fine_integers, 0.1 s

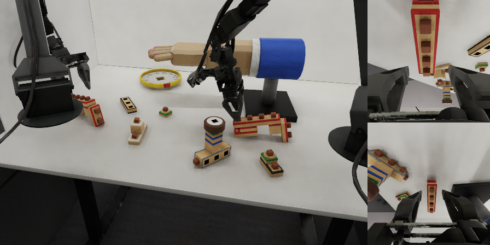R 281 -72 85, 1 -25 -97, 100 2 0, 56. L 301 419 101, -34 -58 -74, 86 -50 0, 55. Camera -451 -73 476, 84 17 -52, 20 -98 0
28052,-7162,8470,20679,21051,-2526,5574,30072,41915,10072,22874,13121,-8809,5536

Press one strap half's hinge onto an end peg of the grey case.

28036,-7138,8472,20676,21048,-2522,5602,29955,42199,9985,22874,13105,-8864,5620
